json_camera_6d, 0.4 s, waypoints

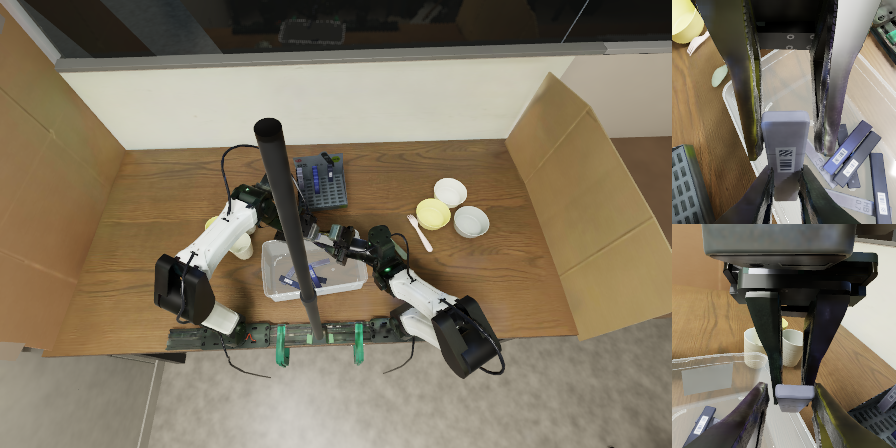R -48 39 881, -94 -24 24, 30 -92 24, 28. L -74 34 903, 66 41 63, -33 91 -25, 17. Camera 1007, 0 -48 -88
{"right": {"position": [-0.048, 0.039, 0.881], "rotation": [-0.160, -0.292, -0.943, 0.299, -0.925, 0.235], "gripper": 0.028}, "left": {"position": [-0.074, 0.034, 0.903], "rotation": [0.678, 0.046, -0.733, -0.330, 0.911, -0.248], "gripper": 0.017}}

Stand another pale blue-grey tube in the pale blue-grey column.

{"right": {"position": [-0.048, 0.037, 0.880], "rotation": [-0.157, -0.290, -0.944, 0.308, -0.923, 0.232], "gripper": 0.000}, "left": {"position": [-0.074, 0.034, 0.904], "rotation": [0.678, 0.047, -0.733, -0.330, 0.911, -0.247], "gripper": 0.013}}
